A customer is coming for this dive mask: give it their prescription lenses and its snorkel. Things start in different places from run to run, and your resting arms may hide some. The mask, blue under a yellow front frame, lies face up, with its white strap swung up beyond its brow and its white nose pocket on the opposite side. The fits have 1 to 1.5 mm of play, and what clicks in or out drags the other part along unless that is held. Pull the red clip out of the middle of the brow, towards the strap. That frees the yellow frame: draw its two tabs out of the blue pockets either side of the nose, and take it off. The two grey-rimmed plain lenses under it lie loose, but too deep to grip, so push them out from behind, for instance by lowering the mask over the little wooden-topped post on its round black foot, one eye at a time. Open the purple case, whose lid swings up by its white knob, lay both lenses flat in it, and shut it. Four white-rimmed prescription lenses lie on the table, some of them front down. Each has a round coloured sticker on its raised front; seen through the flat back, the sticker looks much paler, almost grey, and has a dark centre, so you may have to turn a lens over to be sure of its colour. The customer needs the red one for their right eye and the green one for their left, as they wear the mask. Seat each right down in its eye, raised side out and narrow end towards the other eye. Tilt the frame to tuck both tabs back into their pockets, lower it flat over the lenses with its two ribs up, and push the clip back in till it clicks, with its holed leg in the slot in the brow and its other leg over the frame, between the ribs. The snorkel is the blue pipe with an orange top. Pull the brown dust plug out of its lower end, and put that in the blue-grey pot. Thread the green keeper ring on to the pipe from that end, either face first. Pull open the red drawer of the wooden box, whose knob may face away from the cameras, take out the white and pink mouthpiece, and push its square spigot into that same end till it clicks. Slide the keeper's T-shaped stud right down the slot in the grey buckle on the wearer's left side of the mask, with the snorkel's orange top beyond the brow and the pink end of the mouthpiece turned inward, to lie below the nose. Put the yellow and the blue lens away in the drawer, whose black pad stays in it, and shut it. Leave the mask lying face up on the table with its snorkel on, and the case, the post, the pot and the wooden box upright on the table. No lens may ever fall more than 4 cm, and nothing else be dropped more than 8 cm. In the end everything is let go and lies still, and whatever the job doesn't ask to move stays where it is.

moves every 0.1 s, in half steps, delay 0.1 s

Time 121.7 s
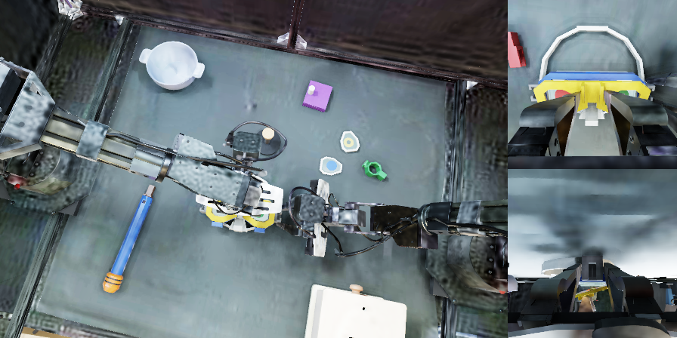C575 R520677273420559511487501401026 L500668279502600508401501512024

L500508500478498502490
L500510500476500503490
L500510498476500503490
L500510500476498503490
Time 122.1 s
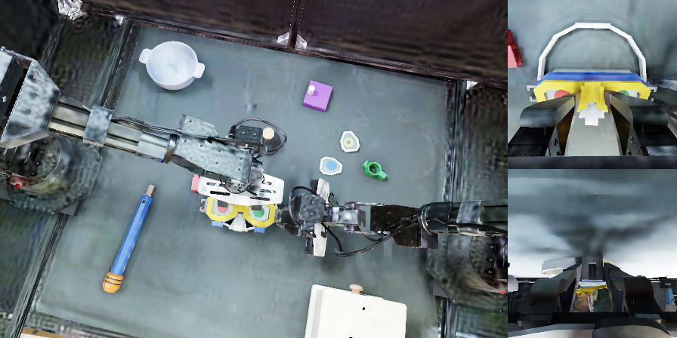C575 R520677274420559511487501401026 L500669279500600494401501512024

L500512500476498504490
L500512498476498504490
L500514500476498504490
L500510500484498503490
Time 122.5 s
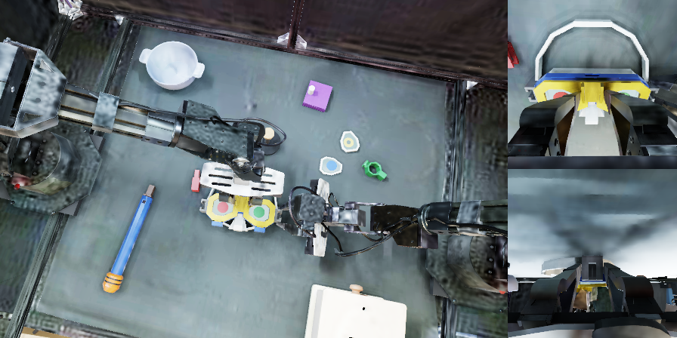C575 R520677274420559511487501401026 L500671280499598481401501512024

L500508498492498501490
L502504498
L500504498
L497504496
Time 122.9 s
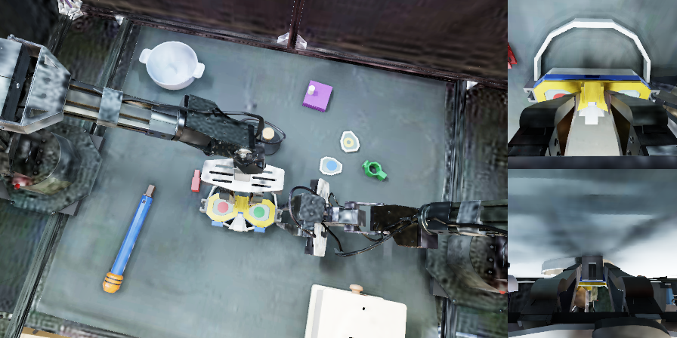C575 R520677274420559511487501401026 L500671280498598478401501511024

L498504498
L500504498
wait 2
L500502498500500500514
L500502500500500500513
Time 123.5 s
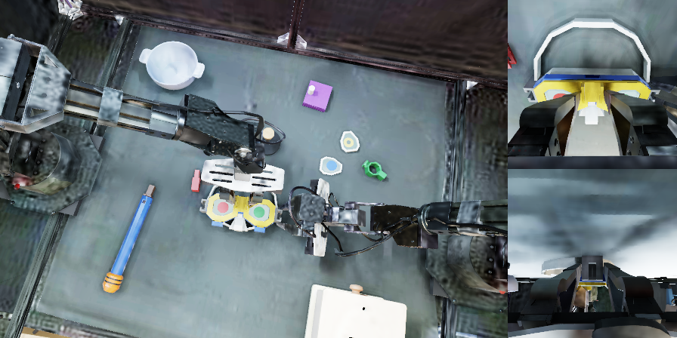C575 R520677274420559511487501401026 L500671280499597478401501511025

L500502500500500500511
hold
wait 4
L498478502
L498456500
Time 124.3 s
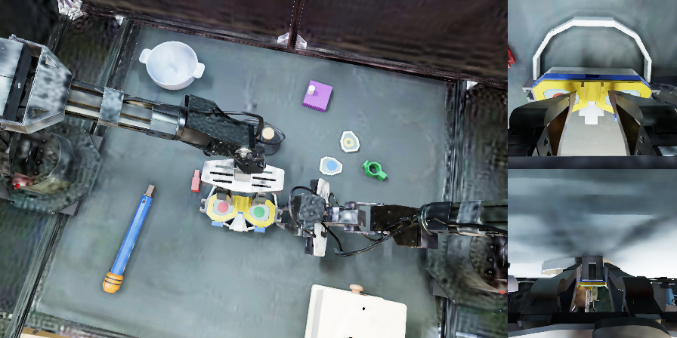C575 R520677274420559511487501401026 L500671279498597477401500511036

L483436516506500499500
L469420530513500491500
L437448553520500488500
L409486568524500489500
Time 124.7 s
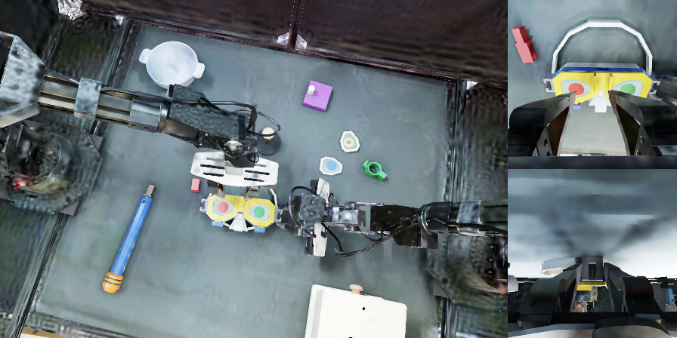C575 R520677274420559511487501401026 L493662283499599484401501512036

L411518568524500489500
L421536568523498492500
L443548554517498493500
L457554541513498493500
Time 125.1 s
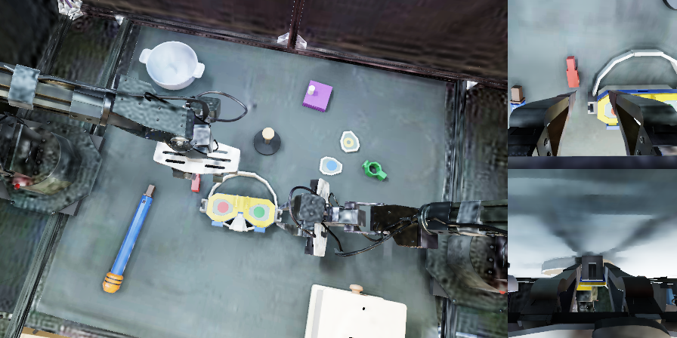C575 R520677274420559511487501401026 L478668293504600497401504513036

L478548525507498497500
L491542516
L498528511
L498516509
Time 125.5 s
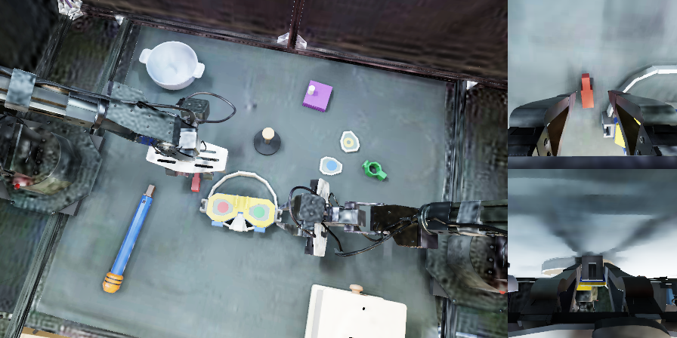C575 R520677274420559511487501401026 L476674296506600500401506513036

L498506509
L500504508
L500504508
L500504508
L499504506
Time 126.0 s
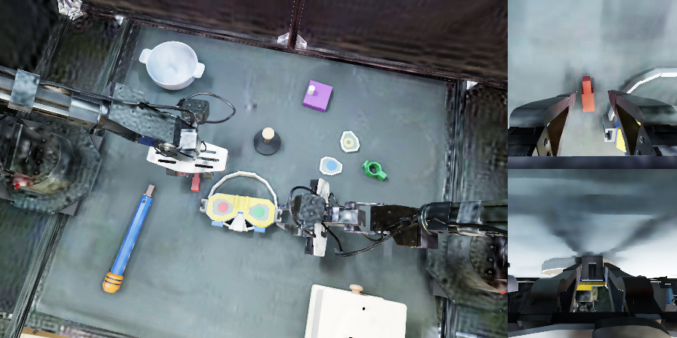C575 R520677274420559511487501401026 L475675296506600500401506513036

hold
hold
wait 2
L498510500500498502500
L496520499501496504500
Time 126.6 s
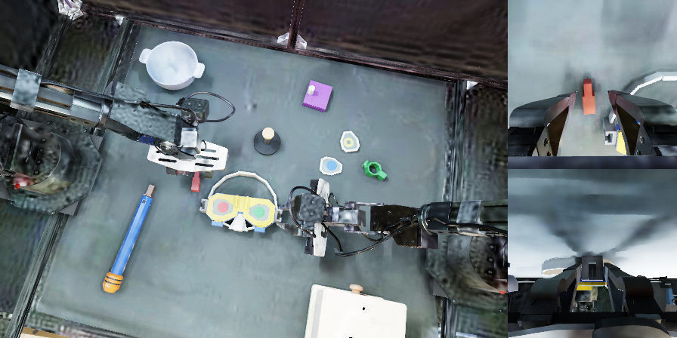C575 R520677274420559511487501401026 L475676297505600500401505512036

L492526501501494506500
L490528502501494508500
L494518501499496506500
L498508500
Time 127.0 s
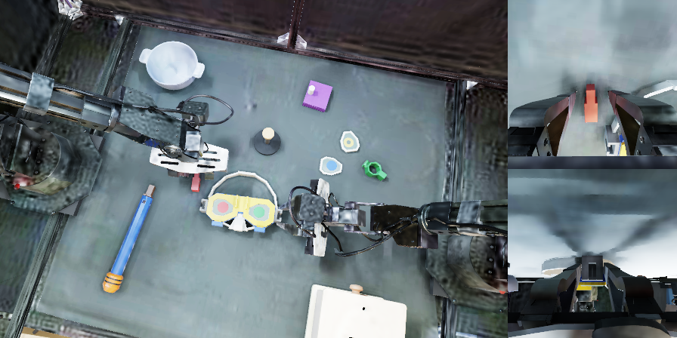C575 R520677274420559511487501401026 L474680297501600501400501508036

hold
hold
hold
hold
L502500498500502498464
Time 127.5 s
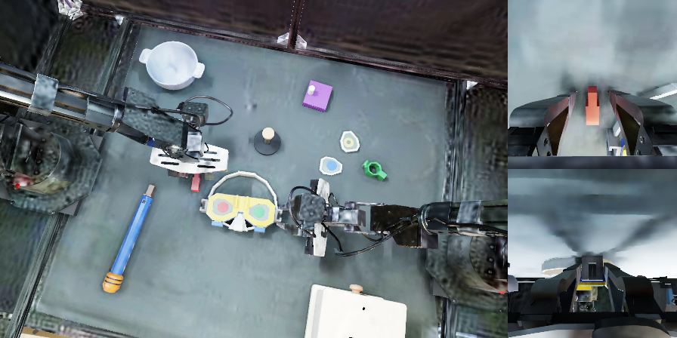C575 R520677274420559511487501401026 L474681297500600500400500508036

L502500498500502498464
L502498498500502500478
L500498500500502500492
L500500500500500500492
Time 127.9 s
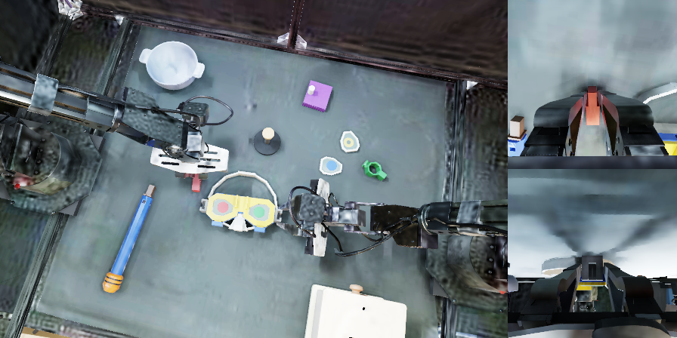C575 R520677274420559511487501401026 L474681297501600500400501508009

L500500500502500500492
hold
hold
hold
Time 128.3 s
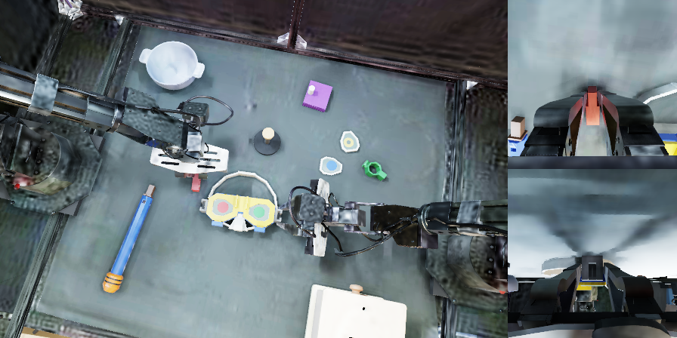C575 R520677274420559511487501401026 L474681297501600501400501508009

hold
hold
hold
L506478499
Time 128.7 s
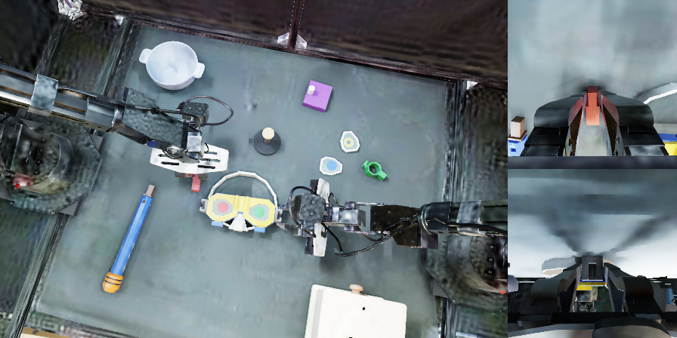C575 R520677274420559511487501401026 L474681297501600501400501508009

L510456498
L550440497500502498492
L586436492500504498492
L608456490500506498492
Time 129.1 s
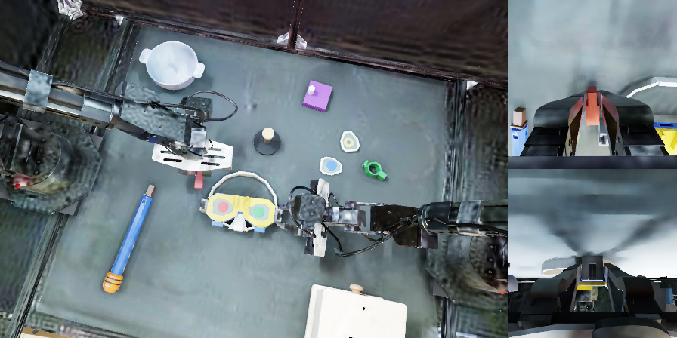C575 R520677274420559511487501401026 L479674297501600501400501508009

L612476489498508500492
L600498489498508500492
L586512490500506500492
L556524493
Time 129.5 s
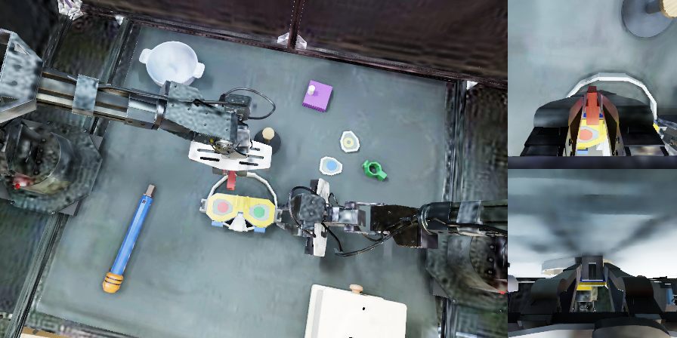C575 R520677274420559511487501401026 L496671296501600501401500511009

L531530494
L516518497
L511506496
L507496497
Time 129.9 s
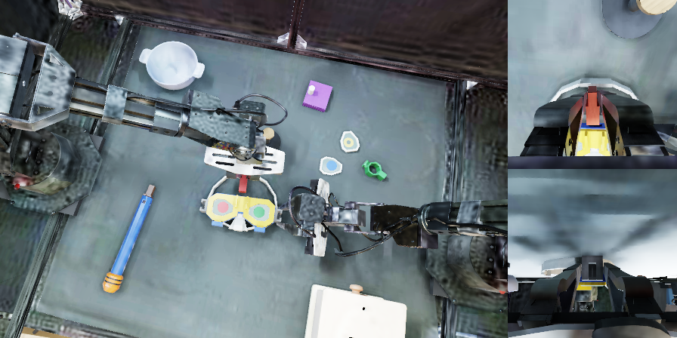C575 R520677274420559511487501401026 L501675295500600502401499512009

L507496497
L508494499
L507494497
L504498499
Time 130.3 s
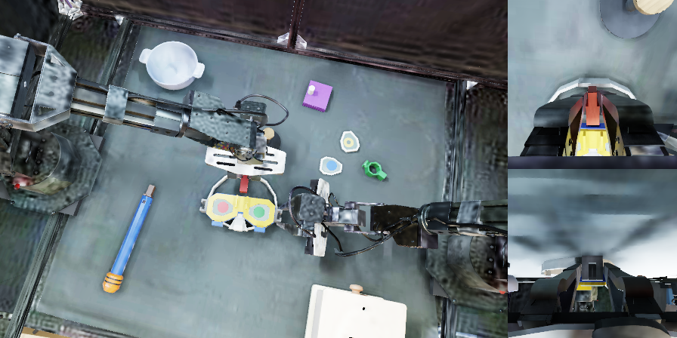C575 R520677274420559511487501401026 L502675295500600502401500512009

hold
hold
hold
hold
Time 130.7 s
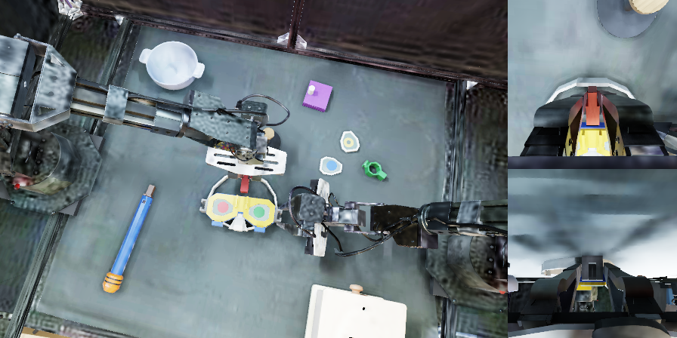C575 R520677274420559511487501401026 L502675295501600502401500513009

L500498498
L497498494498502500492
L497498493
L497498493
L494500491
L494500489
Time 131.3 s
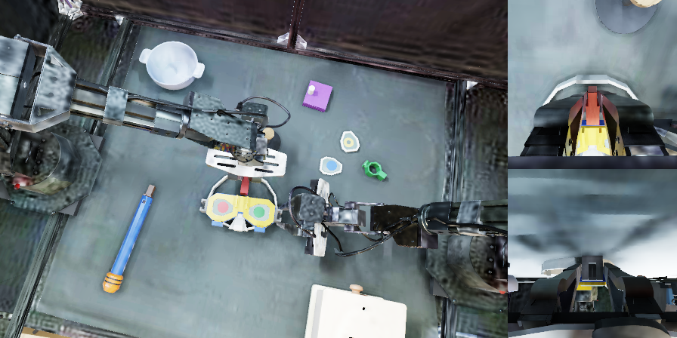C575 R520677274420559511487501401026 L502675294501600501401501514009

L496498489
L493498487500500502492
L493498487
L493500485
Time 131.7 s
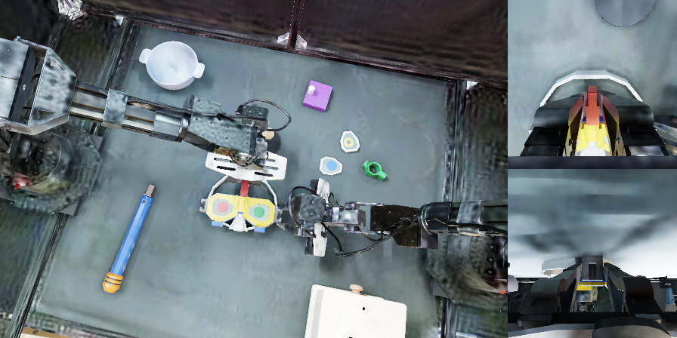C575 R520677274420559511487501401026 L502675293501600501401501515009

L495500485
L495498485
L495498487
L495498487
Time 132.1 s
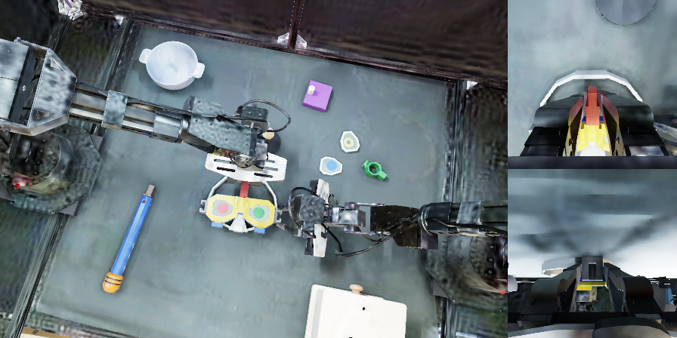C575 R520677273420559510488501401026 L502675292501600501401500514009

L496498489
L495500493
L497500493
L497500494
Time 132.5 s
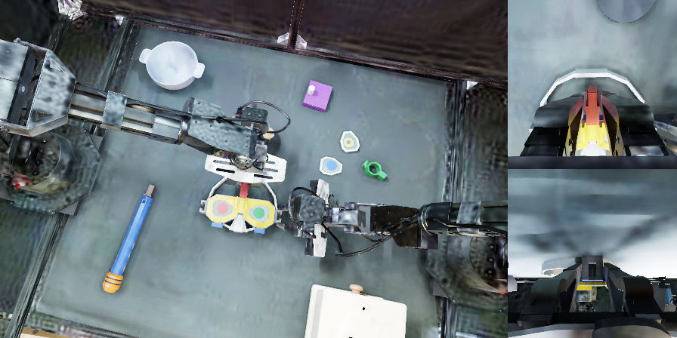C575 R520677273420559510488501401026 L502675292500600501401500514009

L497500494
L497500494
hold
L499500515
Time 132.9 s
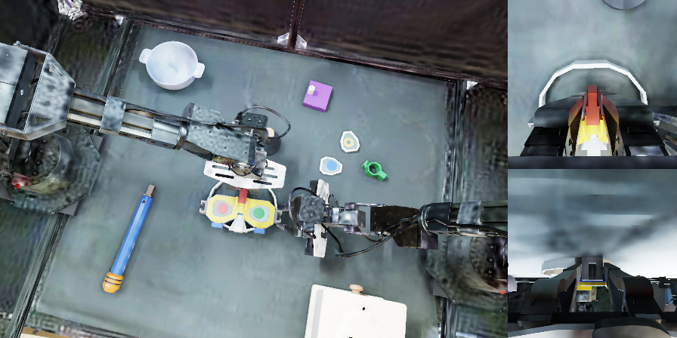C575 R520677273420559510488501401026 L501675288500600501401500516009

L501500516
L501500516
L500500512
L499500506
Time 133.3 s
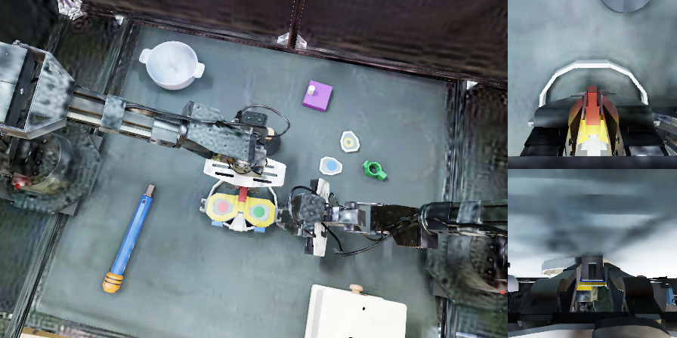C575 R520677274420559511487501401026 L501675290500600501401500515009

R499502494
R499500496
R499500496
R499500496
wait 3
L499500492
L497500482
L497500474
L496500466
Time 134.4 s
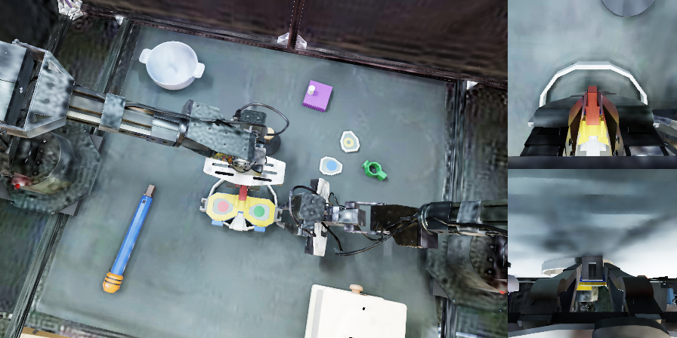C575 R520677274420559511487501401026 L501675290500600501401500513009

L496500458
L495502454
L496500460
R501500504 L498500468
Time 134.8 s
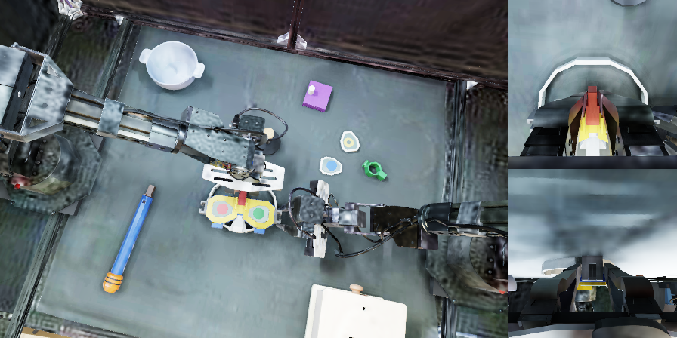C575 R520677273420559510488501401026 L500675286500600502401500514009

R501500504 L498500480
R501500504 L499502482
L499500482
L499500482
R501502504 L501500494
L503502506
L503500506
L503500506
L503500504
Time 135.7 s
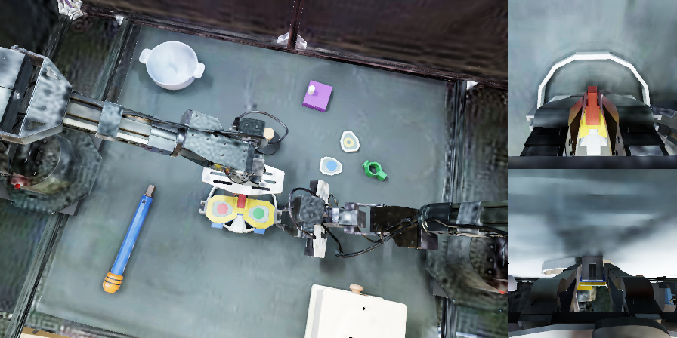C575 R520677273420559510488501401026 L500675286500600501401500514009

L503500504
L503500504
L503502504
hold
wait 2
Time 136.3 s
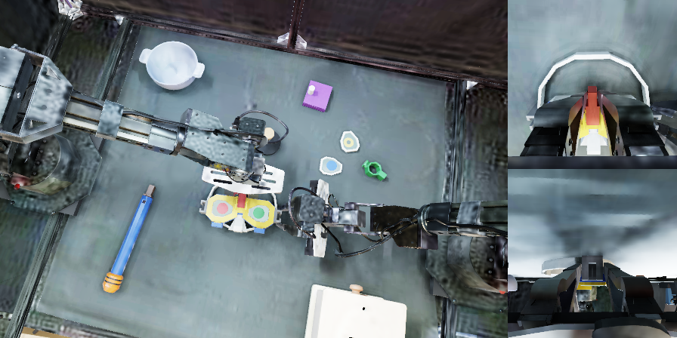C575 R520677273420559511488501401026 L500675286500600501401500514009

hold
R500500500500500500521 L500502502500500500518
R500500500500500500521 L500502500500500500518
R500500500500500500518 L502500500500500500514
R499502494
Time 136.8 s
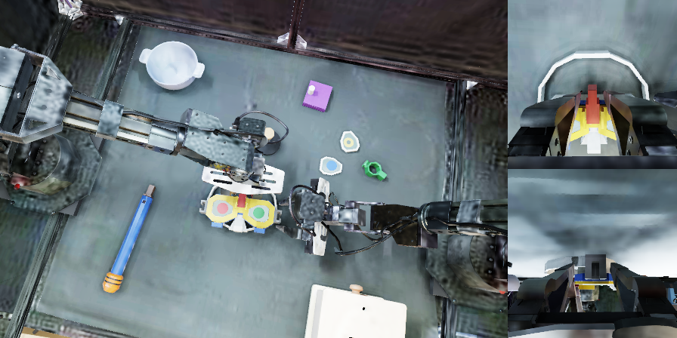C575 R520677274420559512486501401045 L500675286500600501401500515025

R516488489 L500478502
R536474487 L502454502
R569460499520492486500 L495422497502514498500
R593454517541486472500 L489400494501526494500
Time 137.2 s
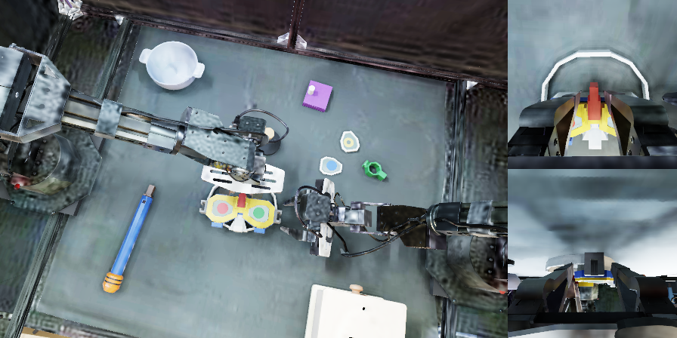C575 R524675273420560512488503401045 L500671286499600501401499516025

R605462537552478453515 L464414480502562491500
R611476550552474441515 L443436468506590491500
R605486557539476440509 L425464461509606494519
R575496539518482458500 L446484474508568499519
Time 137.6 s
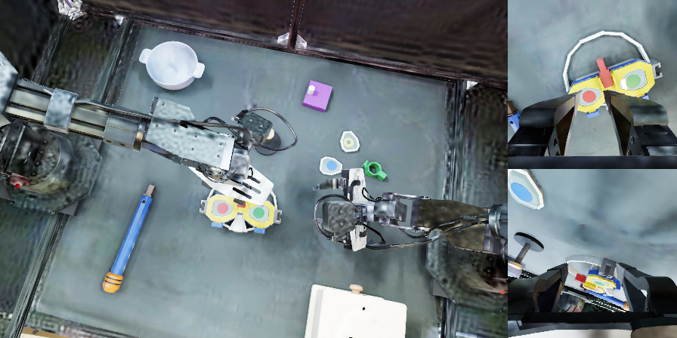C575 R543669281440577522512536408059 L491658282504600503422501562033

R569494540508480456500 L445490478508568499511
R572490547493474454500 L433494478508586500500
R585488559482472450500 L422494466511606502500
R582490558462470462500 L417502459513610502500
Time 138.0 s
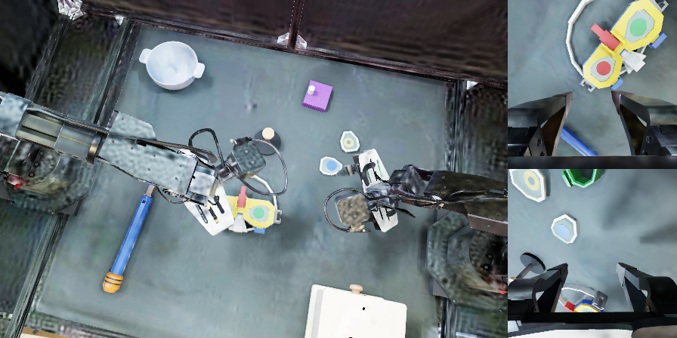C575 R557669290462591514539530413060 L481656277506600505464497593043

R580494554450466471500 L418504463513608502500
R575500551434464494500 L420508464513608504500
R570502548423462515500 L420512466513608506500
R561502541419466544500 L423516468513608506500
